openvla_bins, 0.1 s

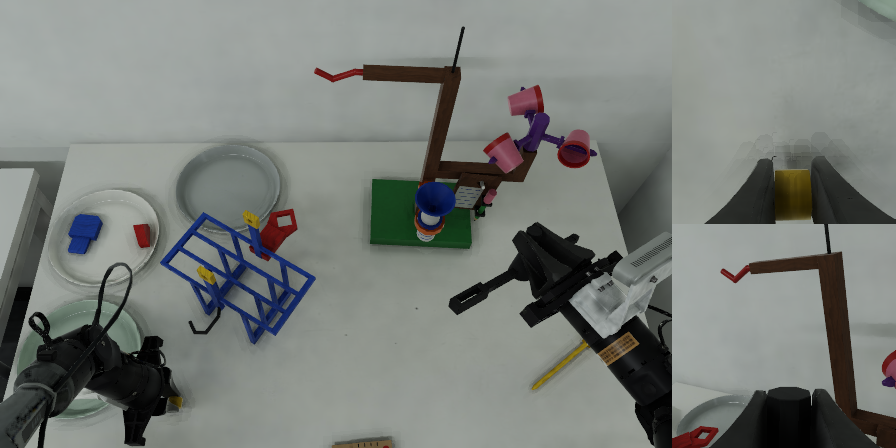R 221 20 677, -53 -74 41, 83 -37 42, 16. L -243 257 873, 24 49 84, 4 -87 50, 14. Camera 912, 0 -50 -87

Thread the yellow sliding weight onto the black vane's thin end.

128 128 128 128 128 128 2 128 128 128 127 128 128 0
